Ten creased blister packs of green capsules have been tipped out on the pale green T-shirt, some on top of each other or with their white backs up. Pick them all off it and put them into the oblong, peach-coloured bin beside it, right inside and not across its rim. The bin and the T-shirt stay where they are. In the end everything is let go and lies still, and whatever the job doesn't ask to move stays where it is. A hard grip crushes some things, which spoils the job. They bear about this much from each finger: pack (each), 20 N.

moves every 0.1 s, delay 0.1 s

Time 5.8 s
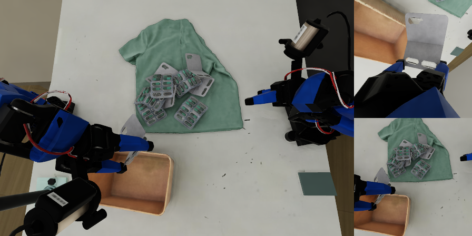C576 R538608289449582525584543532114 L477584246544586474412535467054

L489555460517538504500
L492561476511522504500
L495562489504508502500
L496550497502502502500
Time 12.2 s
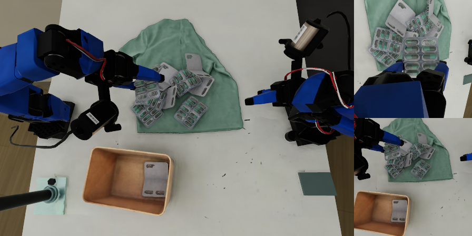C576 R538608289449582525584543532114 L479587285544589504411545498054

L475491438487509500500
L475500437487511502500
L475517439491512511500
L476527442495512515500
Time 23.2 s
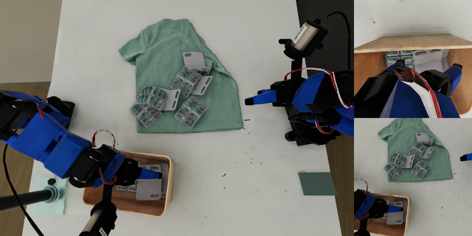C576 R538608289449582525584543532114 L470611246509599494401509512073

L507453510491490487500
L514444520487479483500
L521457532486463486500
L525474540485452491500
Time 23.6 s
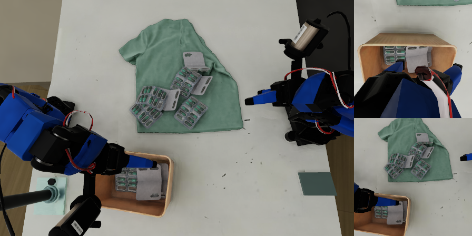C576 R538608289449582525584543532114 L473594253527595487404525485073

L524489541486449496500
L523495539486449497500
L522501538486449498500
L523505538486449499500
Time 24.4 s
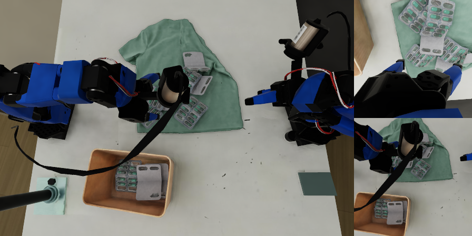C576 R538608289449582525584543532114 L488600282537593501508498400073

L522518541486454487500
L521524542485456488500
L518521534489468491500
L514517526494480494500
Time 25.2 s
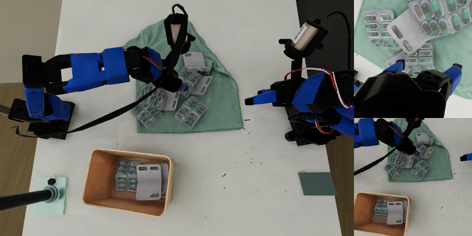C576 R538608289449582525584543532114 L497613299546588511564475428073

L505493505500498496500
L503495505500498497500
L503494504500498497500
L502497502
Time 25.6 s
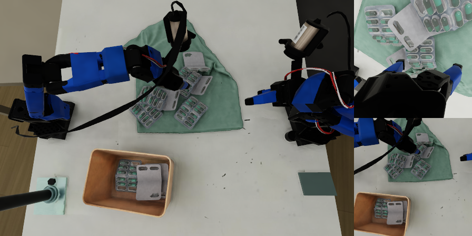C576 R538608289449582525584543532114 L497612300548587511565474428073

L501498501
hold
hold
hold
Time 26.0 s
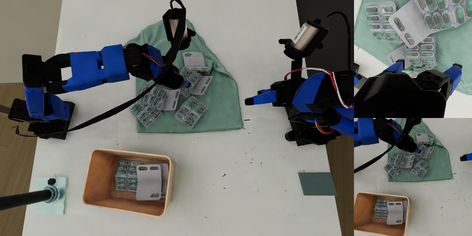C576 R538608289449582525584543532114 L498611300550586512564473429073

hold
L505507501
L509515502
L510519503
L511517503
L508513502
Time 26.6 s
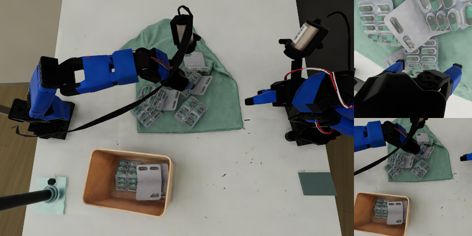C576 R538608289449582525584543532114 L502617301550586512565472429073

L504510501
L500505502500500500493
L496503503500500501493
L495503501500500502487
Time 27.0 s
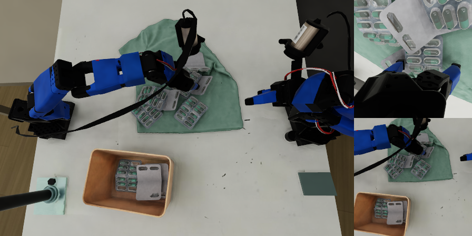C576 R538608289449582525584543532114 L504618302552584513564471429067

L496505499500501503487
L496507499500501503487
L496507499500501503490
L496506499499501503494
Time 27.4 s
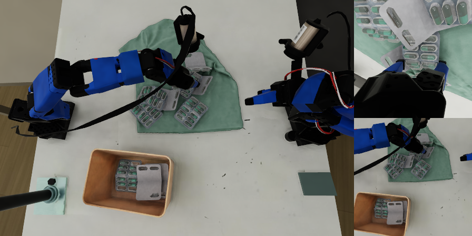C576 R538608289449582525584543532114 L504617302552584513565471429051

L496507498499501503500
L496506499
L497504499
L498502499
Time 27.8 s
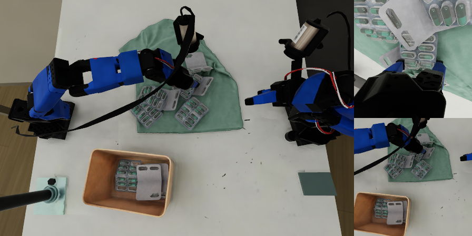C576 R538608289449582525584543532114 L503618302552584513565471429050

L499502499
hold
hold
L500501499500500501494
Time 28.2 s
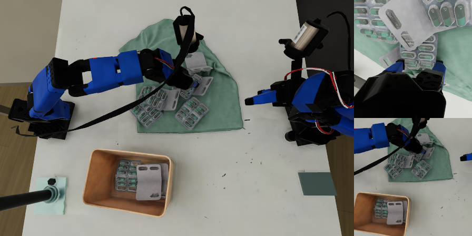C576 R538608289449582525584543532114 L503618302552585513565471429050

L500501499500500500494
L501500499500500500494
L500501499500500501504
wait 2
L498486499
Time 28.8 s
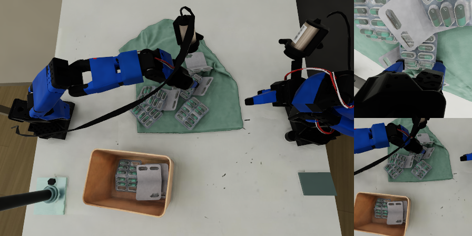C576 R538608289449582525584543532114 L503618302552585513565471429050

L494473499500500499500
L491452493501501496500
L489437487501503493500
L483440476499503495500
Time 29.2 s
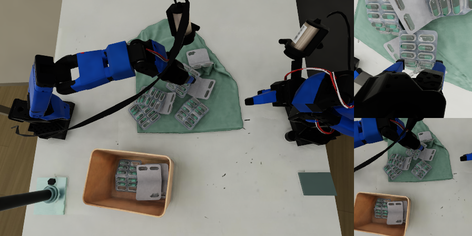C576 R538608289449582525584543532114 L500603301554583513564470429050

L478446465496504498500
L474453456494506497500
L474457452494507493500
L471465446493510494500
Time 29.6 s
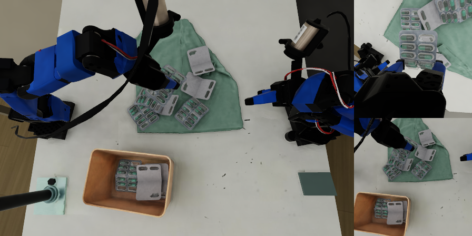C576 R538608289449582525584543532114 L490584285558581503557462427050

L469477444492512499500
L468485442492515502500
L467491441493518504500
L467505442494519506500
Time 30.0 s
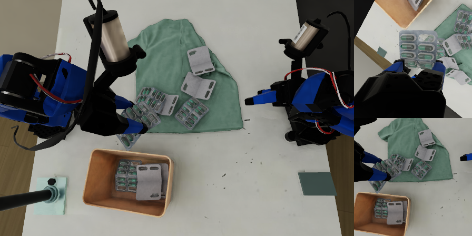C576 R538608289449582525584543532114 L479578261554582483543456421050

L468514443495520506500
L474532454500517509500
L479545464504513512500
L487552482505507510500
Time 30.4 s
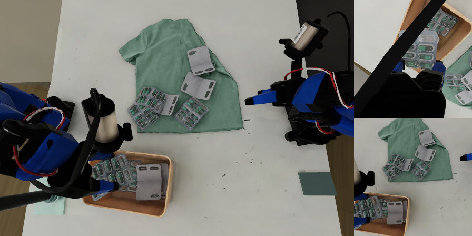C576 R538608289449582525584543532114 L468590242537588472529460413050

L493553493504503507500
L496542500503500504500
L497532500
L499514498499501499514
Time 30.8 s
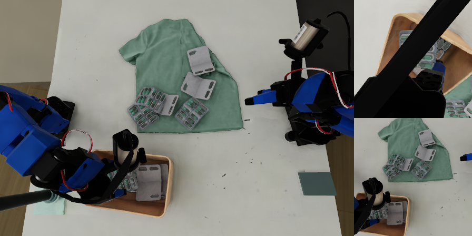C576 R538608289449582525584543532114 L467607240532591475529465411050

L498503497500501500510
L499498497499501499506
L499498497
L500497497
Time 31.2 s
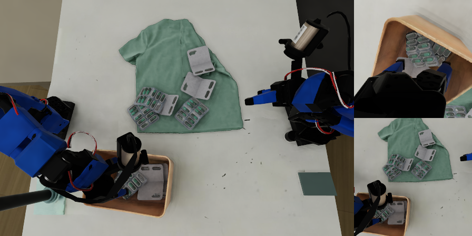C576 R538608289449582525584543532114 L467609240530592475529466410059

L500497498
L500497498
L500497497
L500497498
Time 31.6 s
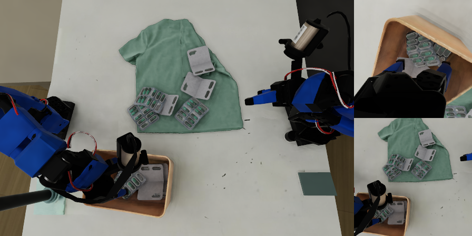C576 R538608289449582525584543532114 L466609240530592475529466410059

hold
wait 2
R492496498496500499500 L500485500
R485492496492501498500 L500471500
R478493494486507495460 L501450505500501498500
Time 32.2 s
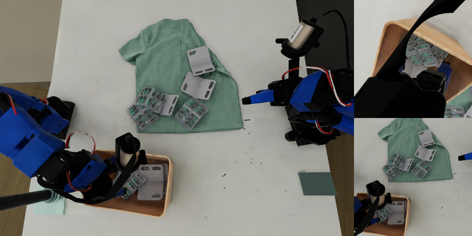C576 R535607288451585521586542529114 L465606241527594477530469410059

R475497494482513492460 L502435511499501495500
R473500494480522488466 L495449533503515484500
R470500493480528485486 L488467555511528475500
R469502493483533483495 L480493567520530474500
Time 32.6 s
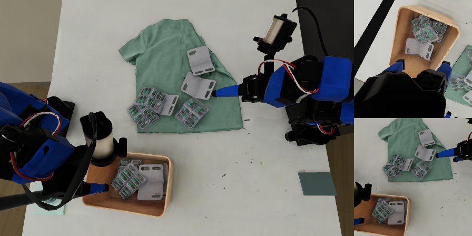C576 R524607286471595507595530489071 L464585251542587473501470405059

R469503493487535481500 L478510567528527473500
R470504494491533483500 L479518563530517477500
R470505494496530487500 L480520562533507480500
R476507495498520490500 L484518549524496489500
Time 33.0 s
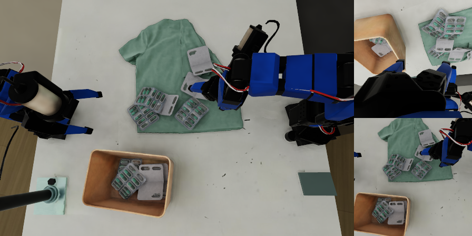C576 R513610284499600500580501441070 L455590276563577492470514406059

R482508495499510492500 L489513535513488496500
R490504497500505496500 L494508517506493500500
R496501498 L497505506502497502500
L498503502
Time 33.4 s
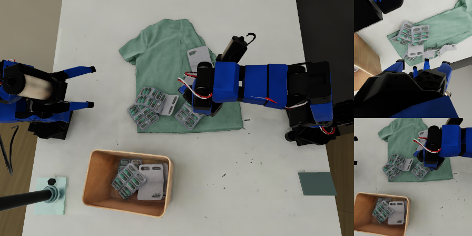C576 R508612283506600499574495433070 L454592284568573506481526405059

L498503502
L498504502
L498504501
L498503501
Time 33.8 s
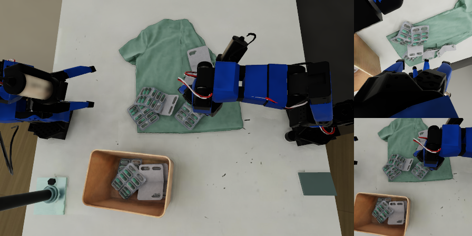C576 R508612283506600499574495433070 L453592284568573507481526405059

hold
hold
hold
hold
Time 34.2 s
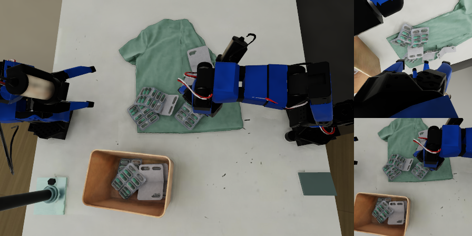C576 R508612283506600499574495433070 L453592285567574507481526405059

R500503500
R500505500
R501506500
R501507500500500498500
R501508500
R501507500
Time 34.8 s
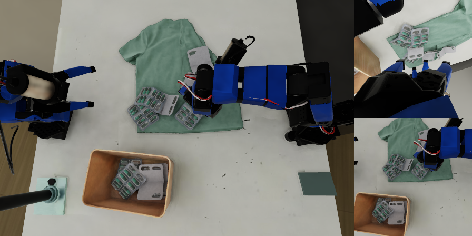C576 R508615283507600499574494433070 L453593285567574507481526405059

R501507501500500499500
R502508501
R501508501
R501508501
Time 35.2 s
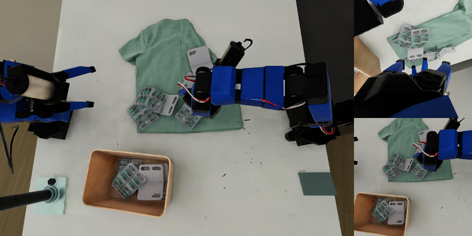C576 R508616283507600499574494433070 L453593285567574507481526405059

R502509500500500498500
R503508500
R502507500
R502508501
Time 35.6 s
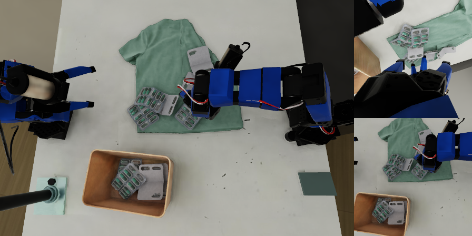C576 R508619283508600499574493433070 L453593285567574507481526405059

R502508500
R502508500
R502507501
R502508500
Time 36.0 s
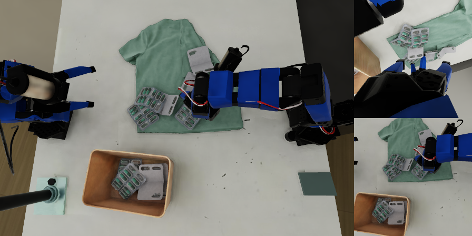C576 R508621283508600499574493433070 L453593285567574507481526405059

R502507500
R502507501
R502508501
R502506500
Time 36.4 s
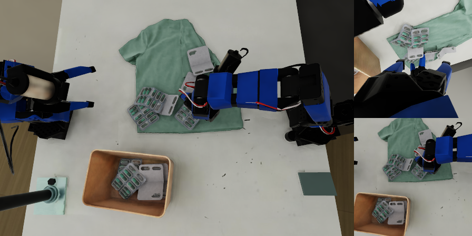C576 R508623283508600499574493433070 L453593285567574507481526405059

R500500500500500500500
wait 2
R501502500
R499500503500501500493
R497498505500501500493
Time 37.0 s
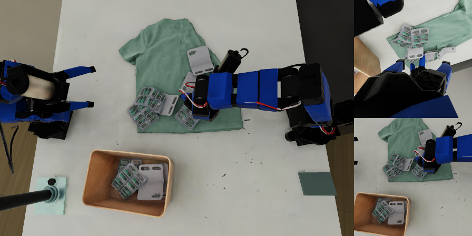C576 R508623283508600499574494433068 L453593285567574507481526405059

R498498504500501499487
R499500503500501500487
R500500503500501500487
R500500503500501500490
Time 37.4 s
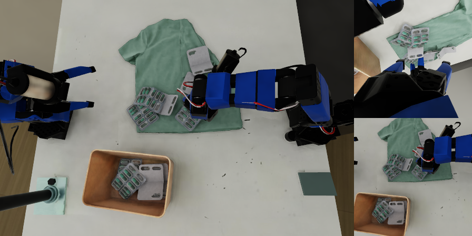C576 R508623283508600499574493433056 L453593285567574507481526405059

R500500503500501500493
R500500502500501500493
hold
hold
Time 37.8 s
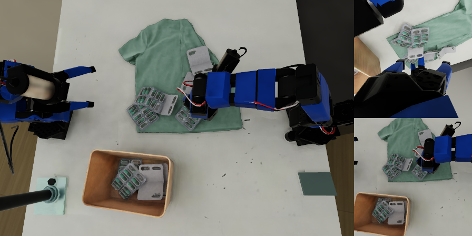C576 R508623283508600499574493433056 L453593285567574507481526405059

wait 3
R499487498500499503504
R498473497501498506500
R491457490501481514500
R487451483503465518500
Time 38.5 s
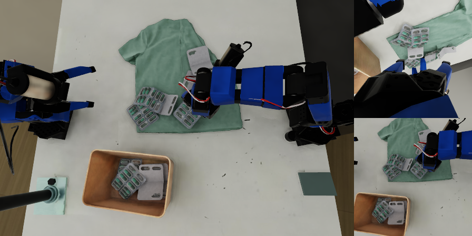C576 R506613283498600500579501439056 L453593285567574507481526405059

R485455479505456518500
R484462480507454518500
R484467479510453518500
R484469479512453519500
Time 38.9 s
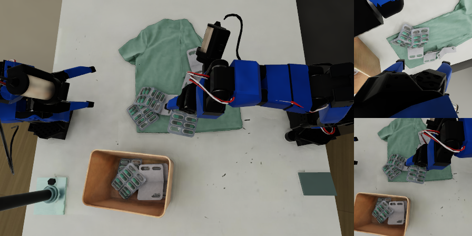C576 R499598275474597500596526502056 L453593285567574507481526405059

R484472479514455520500
R484472479516457522500
R483474477518459525500
R483475477520460526500
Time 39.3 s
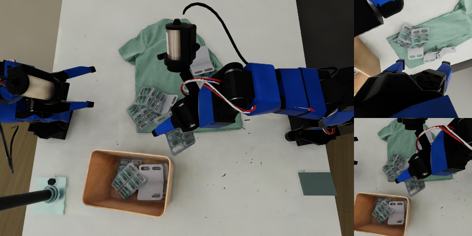C576 R492587268446584496563544564056 L453593285567574507481526405059

R484479475522462525500
R483481474524464525500
R480483470526465527500
R478487467527467527500
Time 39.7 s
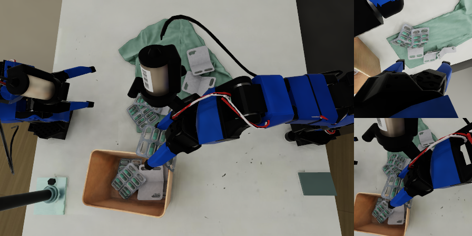C576 R485579259425565488511530595056 L453593285567574507481526405059

R477509464525472522500
R477527464523476519500
R488546478515486501500
R499556491508495484500
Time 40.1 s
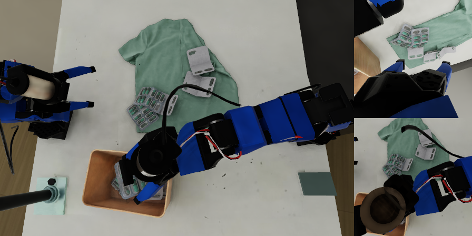C576 R475584247415547477471494595056 L453593285567574507481526405059

R502543497505499483500
R501530497504499487500
R500510497502499495514
R500499497500499500509
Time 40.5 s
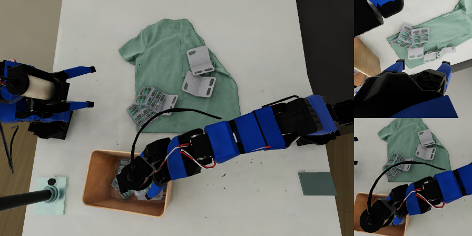C576 R475602246428567480467493594058 L453593285567574507481526405059

R501497497500499501506
R501498497
R501500496
R501499497
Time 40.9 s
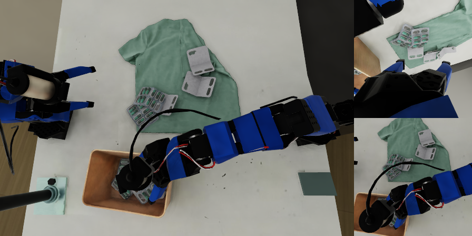C576 R475602246428566480468493594065 L453593285567574507481526405059

R501499497
R500500498
hold
hold
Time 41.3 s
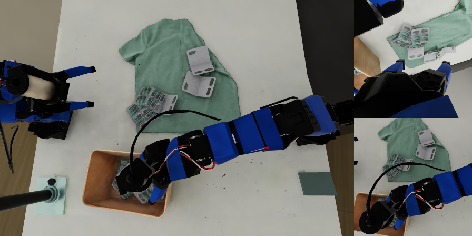C576 R476602246428566479467493594065 L453593285567574507481526405059

hold
R500488500498500505500
R500475500497500511500
R506476525497509502500
R512486550498517489500
R514503564494525486500
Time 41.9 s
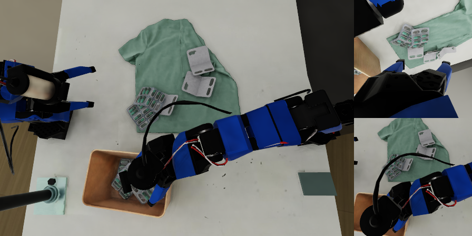C576 R478593254425564484475495597065 L453593285567574507481526405059

R515514564491529489500
R515526562490530490500
R514528561490530492500
R510529555491527494500
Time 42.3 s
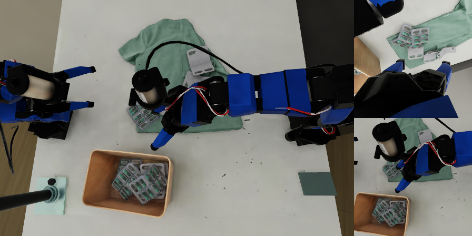C576 R484601279433574505517509598065 L453593285567574507481526405059

R506529549492524497500
R500526535495516498500
R497524522497509498500
R495510510499504500500
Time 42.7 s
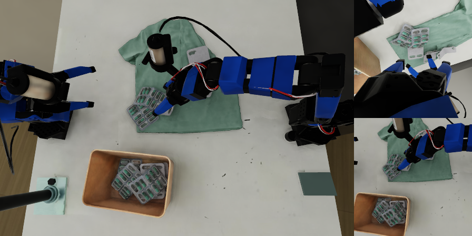C576 R485611292438577514538514591065 L453593285566574507481526405059

R498501507
R500499504
R500500503
R500499504
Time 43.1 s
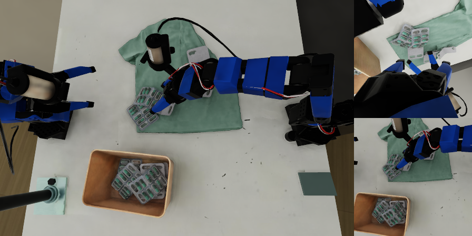C576 R484612293437576515539515591065 L453593285566574507481526405059

R500500503
R501501503
hold
hold
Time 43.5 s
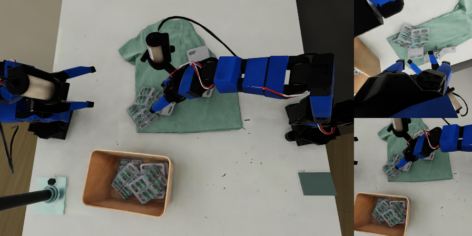C576 R484612294437576515540515590065 L453593285566574507481526405059

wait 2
R495506502
R489513503
R488516503
R487513504500501501500
R490509503
